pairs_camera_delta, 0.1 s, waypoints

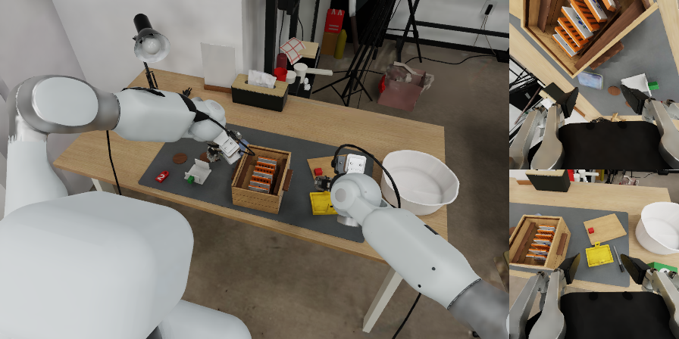R 229 41 991, 10 -1 99, 99 13 -10, 75. L -87 -60 1138, 10 18 98, -75 66 -5, 75. Camera 968, 0 -66 -75

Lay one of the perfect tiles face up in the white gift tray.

R: position x=-1 y=+0 z=+0 rotation rx=+0.0 ry=-0.1 rz=+0.1 grip=-1 | L: position x=+46 y=+43 z=-24 rotation rx=-1.0 ry=+5.9 rz=+24.9 grip=-1
